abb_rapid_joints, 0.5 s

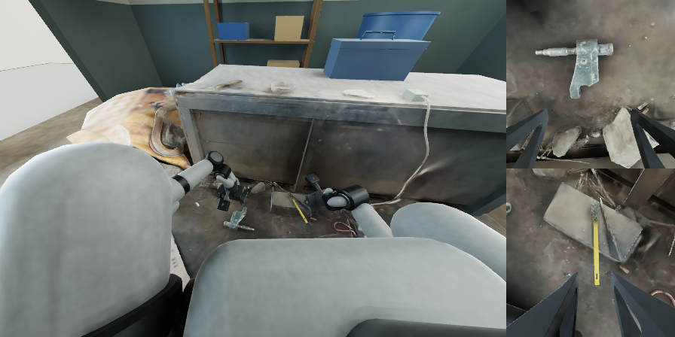R joints 25 40 3 -144 23 74 -7, 413 -200 229, 47 19 -86, 38 -93 0, 34. L joints -27 32 -37 -85 -81 -77 -56, 442 154 189, -6 2 -100, 26 96 0, 89. Torso joints 81. Base. Camera 64 59 799, 70 -1 -71, -1 -100 0
T_ROB_R: MoveAbsJ [24.7,39.6,3.1,-144.2,23.0,73.8,-7.0], vmax, fine, tool0;
T_ROB_R: g_MoveTo 33.9;
T_ROB_L: MoveAbsJ [-27.1,31.8,-36.8,-84.6,-80.9,-76.6,-56.2], vmax, fine, tool0;
T_ROB_L: g_MoveTo 89.1;
Set_torso [80.6];
Set_base [0.0,0.0,0.0];

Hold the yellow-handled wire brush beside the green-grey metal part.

T_ROB_R: g_MoveTo 34.6;
Set_torso [45.3];
Set_base [-0.1,0.0,0.0];
